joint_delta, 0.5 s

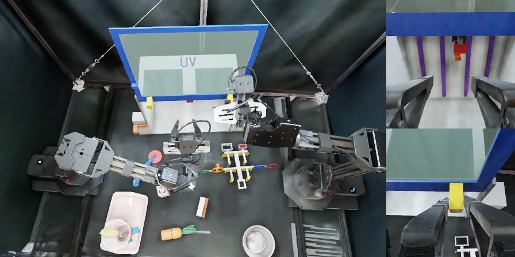R joints -5 -5 3 130 -81 -100, 190 -110 339, 77 13 -62, 16 -99 -1, 16. L joints -9 28 -4 81 102 -115, 142 36 263, 99 9 -5, 9 -100 0, 44. Camera -192 -4 1000, 39 2 -92, 6 -100 1

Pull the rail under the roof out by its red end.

R498502476493486484484 L510519452538510525501
